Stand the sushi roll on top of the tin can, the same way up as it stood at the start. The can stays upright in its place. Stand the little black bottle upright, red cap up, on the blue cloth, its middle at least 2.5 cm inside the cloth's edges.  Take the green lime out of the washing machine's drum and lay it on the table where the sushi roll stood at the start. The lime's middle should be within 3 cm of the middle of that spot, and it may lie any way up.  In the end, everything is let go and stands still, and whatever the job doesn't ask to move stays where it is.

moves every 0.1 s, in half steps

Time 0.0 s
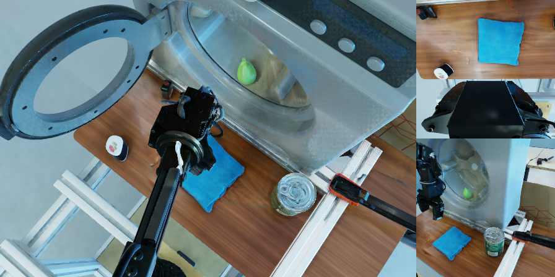C575 R491655285483598490425494565050

R482514502509492493500
R461526508517484486500
R448532506520478482500
R445532508522478481500
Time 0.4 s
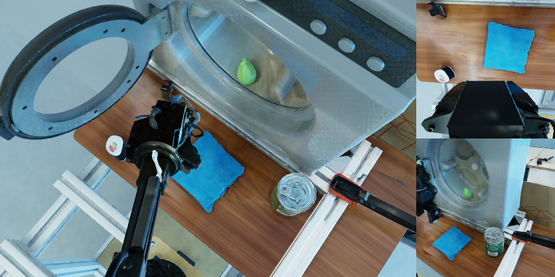C575 R485659287493600500418494557050

R442534506522478481500
R442534506522478481500
R442534504520476484500
R442536504520474484500
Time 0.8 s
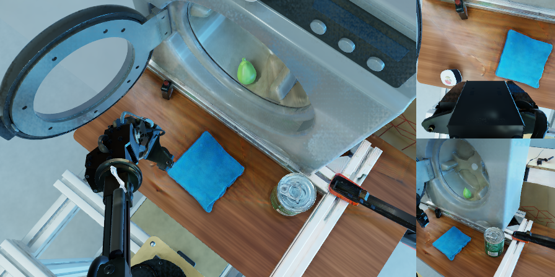C575 R476665289506598517410498543050

R440538503521474486500
R440540503519474486500
R444540502517474486500
R446538502513476489500
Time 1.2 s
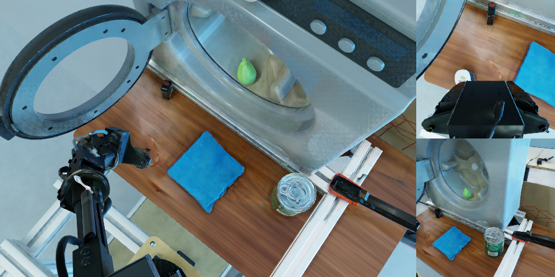C575 R466671291512593534404502528050

R464526498505484493500
R470522501506488495500
R475520507508490495500
R472522503506488495500
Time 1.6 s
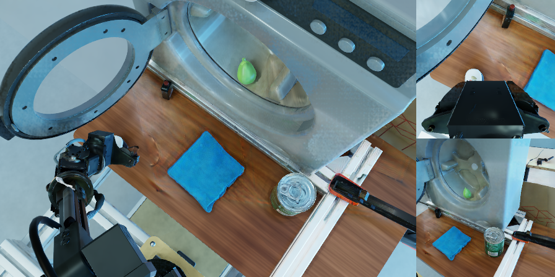C575 R461674293514590541402506519050

R478518502504492498500
R482514502502494500500
R485512506502496500500
R483514506504496500500
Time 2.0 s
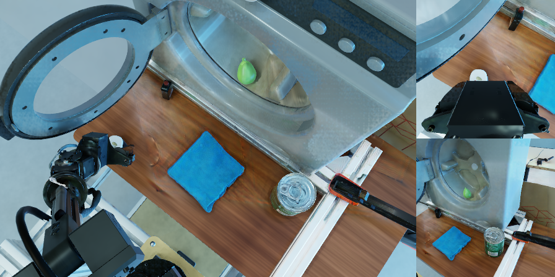C575 R459676293514589544401509515050

R483514506504496500500
R484514504502494498500
R487512506
R488508503
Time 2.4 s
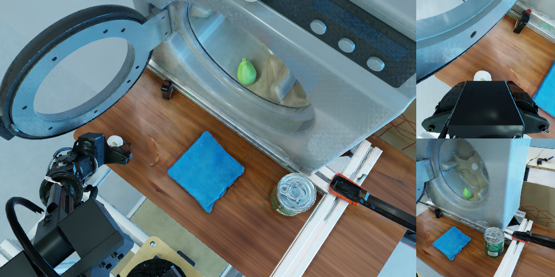C575 R458678294515588546401511511050

R492506501
R492504501
R494504501
R494504501
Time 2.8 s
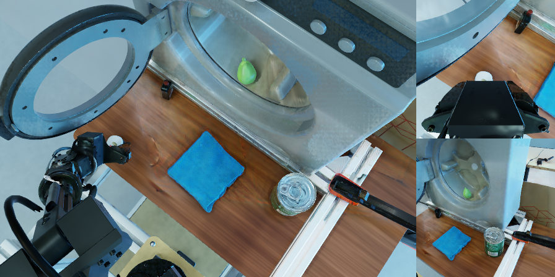C575 R457678295514588546401510511050

R496504498
R496502500
hold
hold
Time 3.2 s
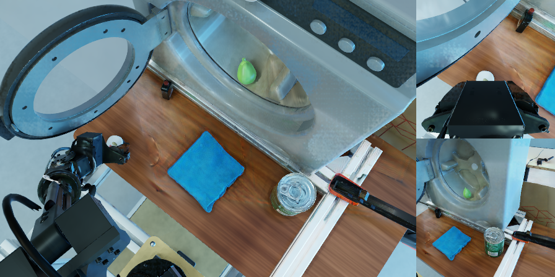C575 R457678295514588546401510512050

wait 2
R505514506
R507526509
R513532511
R513526511
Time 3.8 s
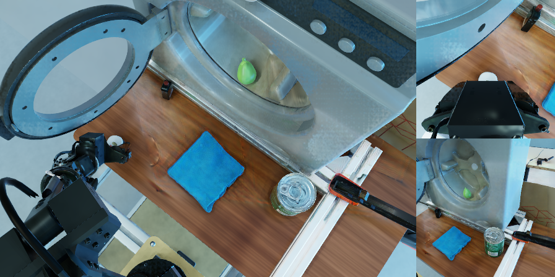C575 R457683296513588547401509510050

R511518507
R507512505
R505512508
R507514509
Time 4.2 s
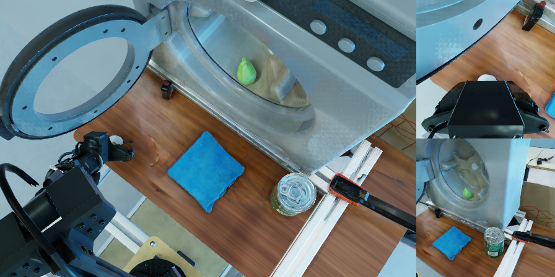C575 R457685297513588547401509510050

R507514509
R507514507
R507510505
R504504504500500500468
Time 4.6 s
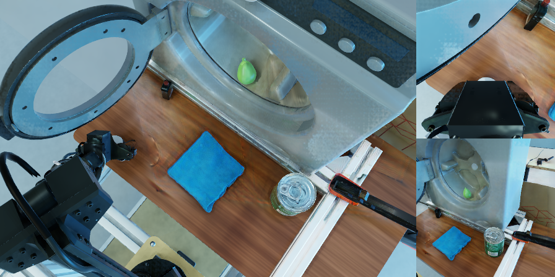C575 R458688298513588547401509510044

R504500502502500500468
R504500502502502500480
R504500500500502500489
R504500500500500498490
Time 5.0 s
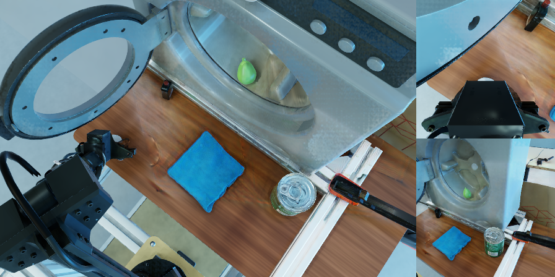C575 R458687299512587547401508510027

R504500500500500498491
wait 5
R499476492
R496452484
R518446478500506504490
R542452475498512504490
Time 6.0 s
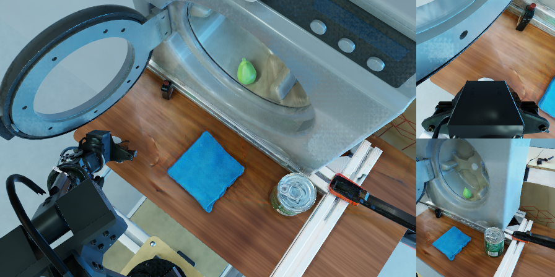C575 R460681295513589544401508513027

R552462476498512502490
R560468481500516502490
R568474482500520502490
R574476482500522500490
